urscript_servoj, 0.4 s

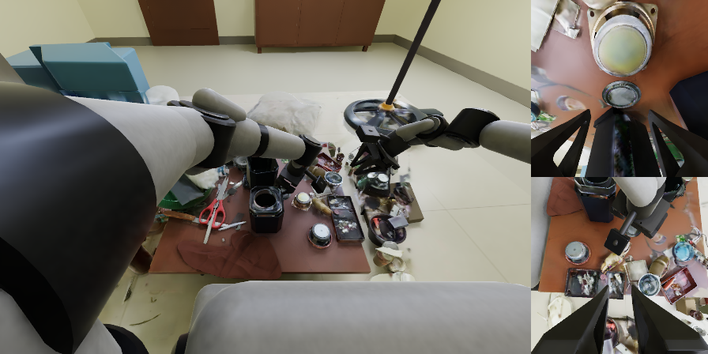R joints -41 72 -43 -106 21 3 -64, 492 -204 180, 5 59 -81, 99 5 10, 29. L joints -68 -2 -92 -60 -10 32 -64, 542 -15 50, 14 24 -96, -86 50 0, 75. Torso joints 21. Base. Camera 66 62 578, 70 0 -72, 0 -100 1
servoj([-0.7214, 1.2562, -0.7509, -1.8563, 0.3661, 0.0480, -1.1225]) # right
rq_move(173) # right
servoj([-1.1943, -0.0434, -1.6015, -1.0478, -0.1814, 0.5597, -1.1114]) # left
rq_move(41) # left
set_torso([0.021])
set_base([0.000, 0.000, 0.0000])

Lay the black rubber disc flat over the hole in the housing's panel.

rq_move(171) # right
servoj([-1.1438, -0.0563, -1.6096, -1.0005, -0.2075, 0.5479, -1.0849]) # left
rq_move(39) # left
set_base([0.000, 0.000, -0.0005])
